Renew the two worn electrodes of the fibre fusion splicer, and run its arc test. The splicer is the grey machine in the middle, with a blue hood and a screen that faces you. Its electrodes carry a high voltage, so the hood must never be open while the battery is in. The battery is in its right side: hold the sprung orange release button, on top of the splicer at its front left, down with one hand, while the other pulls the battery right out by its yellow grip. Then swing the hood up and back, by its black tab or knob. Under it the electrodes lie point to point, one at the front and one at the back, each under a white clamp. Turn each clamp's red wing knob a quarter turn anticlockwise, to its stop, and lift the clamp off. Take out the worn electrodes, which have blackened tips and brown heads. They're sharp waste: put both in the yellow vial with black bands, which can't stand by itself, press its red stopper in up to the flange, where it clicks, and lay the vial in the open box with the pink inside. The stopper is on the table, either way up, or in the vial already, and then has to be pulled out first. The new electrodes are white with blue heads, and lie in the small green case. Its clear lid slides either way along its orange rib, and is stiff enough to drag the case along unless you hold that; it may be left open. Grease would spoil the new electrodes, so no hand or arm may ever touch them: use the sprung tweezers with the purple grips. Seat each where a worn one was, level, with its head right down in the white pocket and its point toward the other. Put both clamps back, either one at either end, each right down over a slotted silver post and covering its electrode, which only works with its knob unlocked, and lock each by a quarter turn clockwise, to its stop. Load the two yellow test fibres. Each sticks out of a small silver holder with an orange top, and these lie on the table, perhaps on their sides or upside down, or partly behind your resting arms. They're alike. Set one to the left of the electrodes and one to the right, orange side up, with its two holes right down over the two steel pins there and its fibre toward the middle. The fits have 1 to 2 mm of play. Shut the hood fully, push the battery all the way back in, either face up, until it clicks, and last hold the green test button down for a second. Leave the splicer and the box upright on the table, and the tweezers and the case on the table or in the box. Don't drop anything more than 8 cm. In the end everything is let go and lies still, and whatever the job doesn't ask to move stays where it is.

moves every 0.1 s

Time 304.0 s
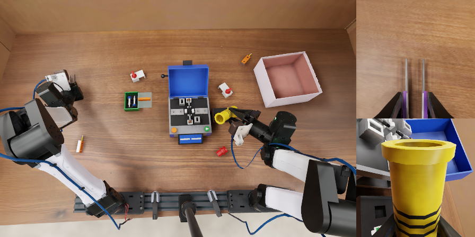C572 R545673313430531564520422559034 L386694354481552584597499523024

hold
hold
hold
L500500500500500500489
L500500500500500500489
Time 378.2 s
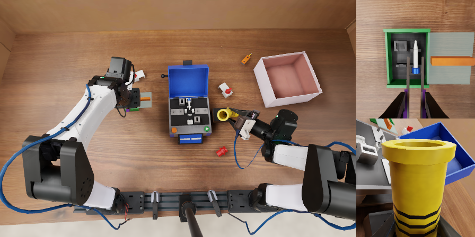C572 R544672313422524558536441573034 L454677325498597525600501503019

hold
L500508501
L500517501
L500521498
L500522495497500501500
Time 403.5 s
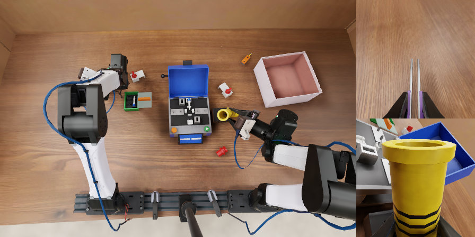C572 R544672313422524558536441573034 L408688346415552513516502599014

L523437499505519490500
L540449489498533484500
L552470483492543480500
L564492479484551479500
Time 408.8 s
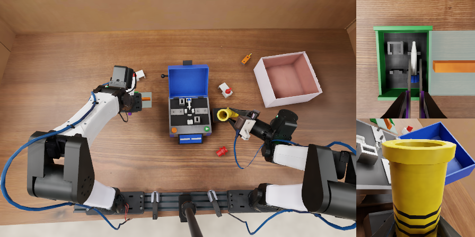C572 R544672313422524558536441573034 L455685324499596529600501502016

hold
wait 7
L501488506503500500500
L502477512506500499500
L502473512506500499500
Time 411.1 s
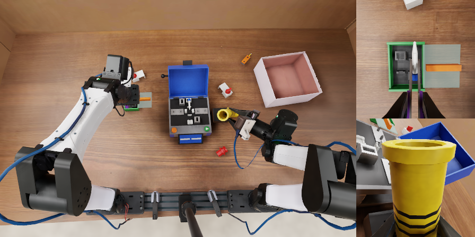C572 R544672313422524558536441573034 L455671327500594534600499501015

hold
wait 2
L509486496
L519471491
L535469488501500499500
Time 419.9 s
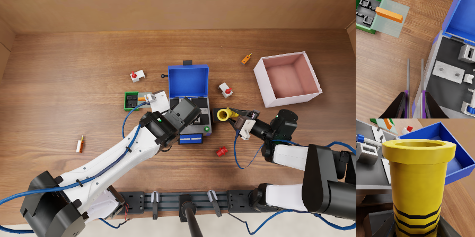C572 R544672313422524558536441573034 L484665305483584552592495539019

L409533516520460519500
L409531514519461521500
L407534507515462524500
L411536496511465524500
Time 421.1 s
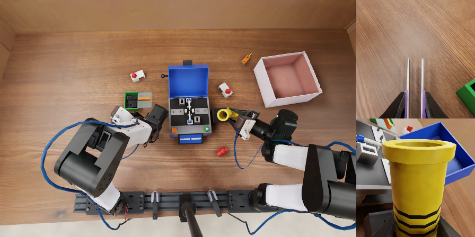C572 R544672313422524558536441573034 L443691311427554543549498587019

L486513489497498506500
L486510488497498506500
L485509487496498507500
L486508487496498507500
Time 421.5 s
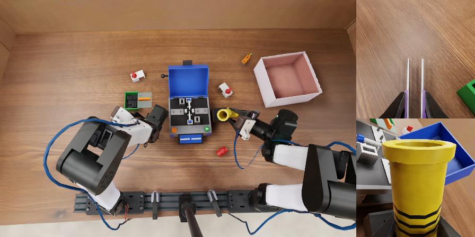C572 R544672313422524558536441573034 L442692311427553543549497587019

L486508488496498506500
L486508488496498506500
L489505491497498505500
L494502495498499503500
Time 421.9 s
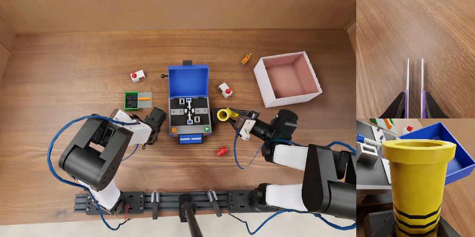C572 R544672313422524558536441573034 L440694308424551540548502588019

L497500498
L498501498
L499501498
hold
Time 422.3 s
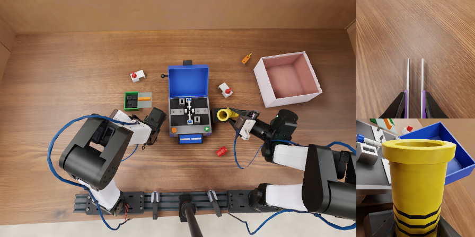C572 R544672313422524558536441573034 L439694308424551540548502588019

hold
L500500500500500500530
L500500500500500500530
L500501500500500500514
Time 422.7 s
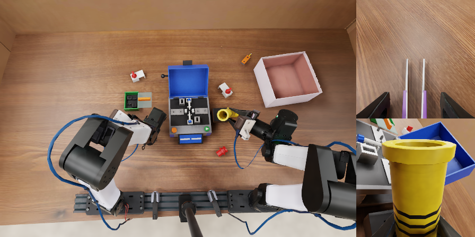C572 R544672313422524558536441573034 L439694308424551540548502588048

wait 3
L502497504502500499500
L504493507504500498500
L505490510505500498500
L506487512506500497500
L506484512506500497500
L506482512506500497500
L506477512506500497500
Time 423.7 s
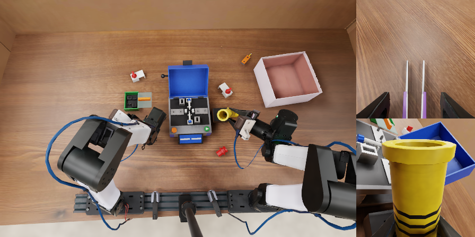C572 R544672313422524558536441573034 L439693308424551540547502588048

L506473511505500497500
L506464511506500497500
L506458512507500496500
L522444508502511491500
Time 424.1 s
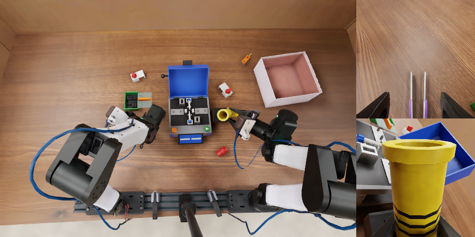C572 R544672313422524558536441573034 L438684307424551540548503588048

L537434502497522487500
L564447497492537483500
L587468494488549482500
L598489489484556486500
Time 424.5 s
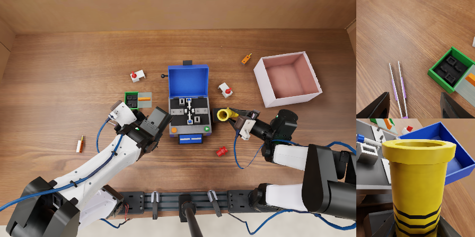C572 R544672313422524558536441573034 L456668305449562559575498566048

L599497486483560490500
L600500483488562493500
L599502479492565496500
L595504472496567499500
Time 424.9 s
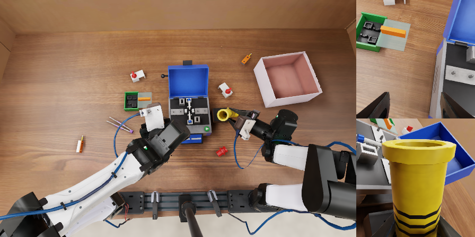C572 R544672313422524558536441573034 L485667302496570572599492513048

L592504467500569501500
L580505458506570501500
L570506450511570501500
L554512442516567502500
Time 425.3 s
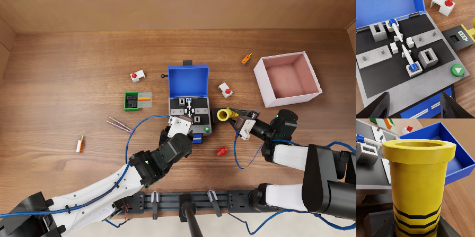C572 R544672313422524558536441573034 L507670293543562565587491452048

L547514439519564501500
L543521446514548501500
L545525454508533502500
L546533462503520503500
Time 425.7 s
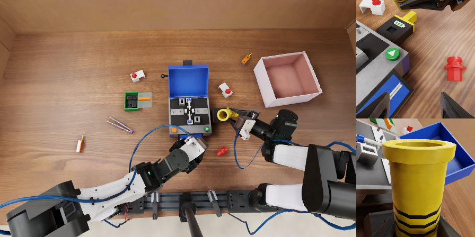C572 R544672313422524558536441573034 L520678280568554550560500420048

L544535468501512502500
L534526482500506501500
L528512496500503498500
L524493504502501494500
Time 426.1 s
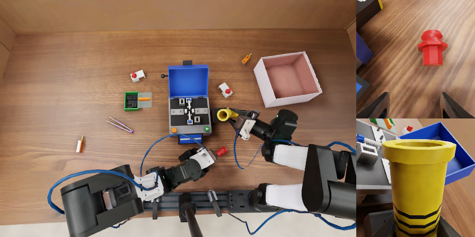C572 R544672313422524558536441573034 L526691275567559545554503416048

L520487501502502494500
L516486499501502494500
L517486498501503494500
L517486498501503494500
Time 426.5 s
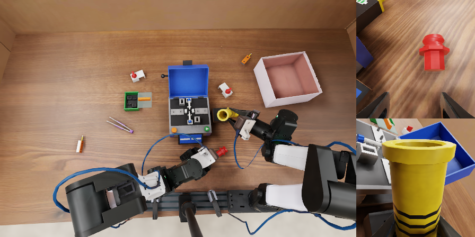C572 R544672313422524558536441573034 L527690276567558547555503417048

L516487497501503495500
L513489496500503496500
L509493496500503497500
L505495497499502498500
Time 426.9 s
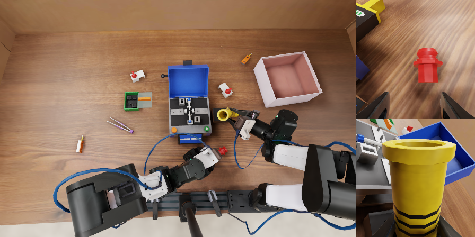C572 R544672313422524558536441573034 L530688276569555546554502416048

L504497498
L502498498
L501498498
hold
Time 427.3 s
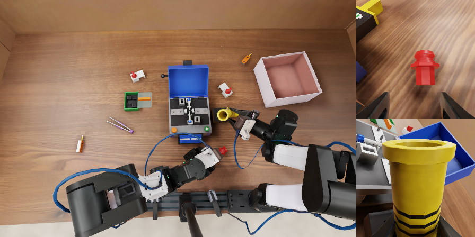C572 R544672313422524558536441573034 L531688275570555545554501416048

hold
hold
hold
hold
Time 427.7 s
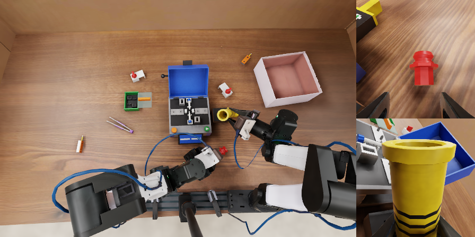C572 R544672313422524558536441573034 L531687275571555545553501415048

hold
hold
hold
L509506501
L518511501501500499500
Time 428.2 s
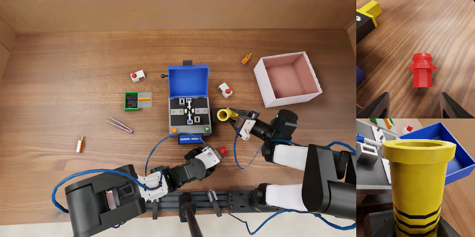C572 R544672313422524558536441573034 L533687275572553545553500415048

L520517504
L514522505
L508519507500498502500
L506514507
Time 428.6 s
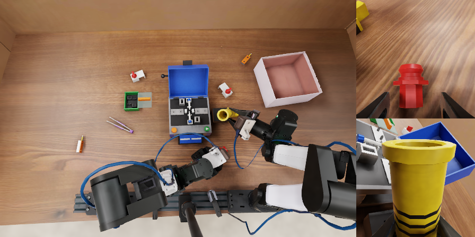C572 R544672313422524558536441573034 L538691276573553544552500415048

L503511506
L501511505
L500510505
L499509504
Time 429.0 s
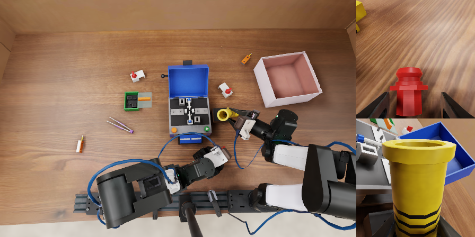C572 R544672313422524558536441573034 L540692276573553544552500415048

L498508504
L498507504
L497508504
L497508504
L497506504
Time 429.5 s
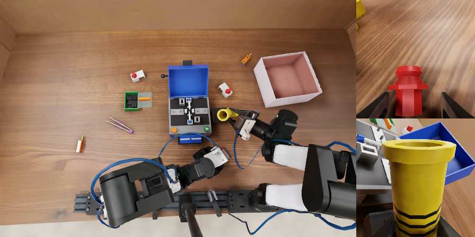C572 R544672313422524558536441573034 L540693276572553544552500415048

L497504504
L499501503
L499501502
hold
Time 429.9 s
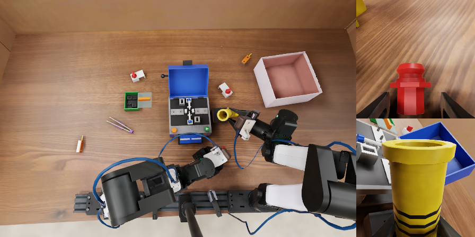C572 R544672313422524558536441573034 L539694277572554545553501415048

hold
hold
hold
L500500500500500499468
L500500500500500499468
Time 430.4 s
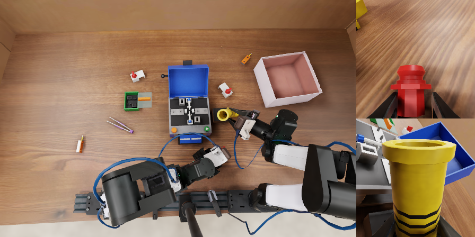C572 R544672313422524558536441573034 L540693277572553545553501415027

L499501499500500500485
L499502499500500501495
L499502499500500501495
L498502500500500501495
L499498500500500500505
L500495500500500499500
L501491500501500498500
L502487500
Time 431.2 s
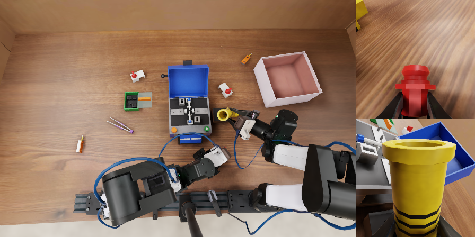C572 R544672313422524558536441573034 L540693277572553545553501415022

L501483500
L501479501
L503470501501500496500
L503464501501500496500
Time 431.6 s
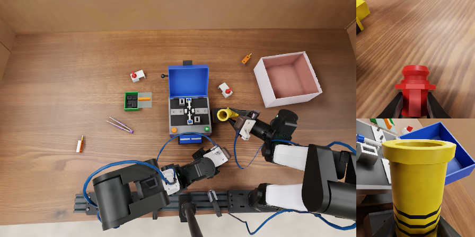C572 R544672313422524558536441573034 L539691277571555545553501415022

L495452496491495497500
L487443492481490498500
L491436500469483494500
L500437509461478490500
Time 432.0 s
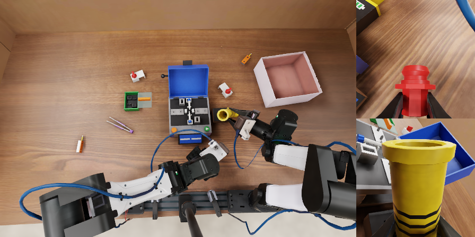C572 R544672313422524558536441573034 L531679275558572539564490424022

L504447516453475487500
L504455515449475486500
L506456513448476483500
L508459511447477481500
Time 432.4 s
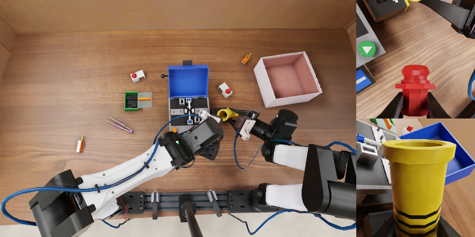C572 R544672313422524558536441573034 L529667283554582518581456461022

L508464509446479480500
L507464508445479478500
L507461508446480474500
L506458507447480472500
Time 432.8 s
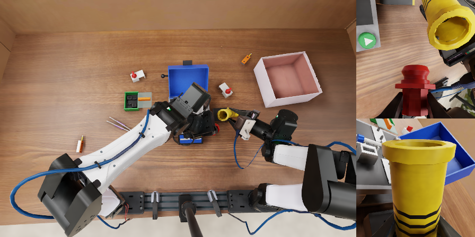C572 R544672313422524558536441573034 L529658290567574494574434513022

L505458507447481469500
L505456509448481467500
L509473509453485470500
L509496503454489475500
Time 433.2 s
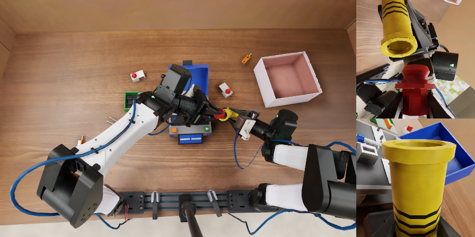C572 R544672313422524558536441573034 L533647301591541490540424552022

L505508493462496486500
L497511486469500496500
L495502487482502498500
L496497490491503497500
